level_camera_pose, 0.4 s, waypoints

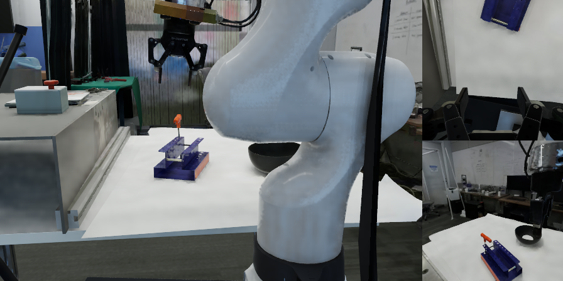R -89 78 886, -10 99 -7, 99 11 11, 67. Camera 358, 0 25 97, 100 0 0
R478519472490599493599511511067

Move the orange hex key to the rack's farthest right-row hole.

R476526500497600502600503502062
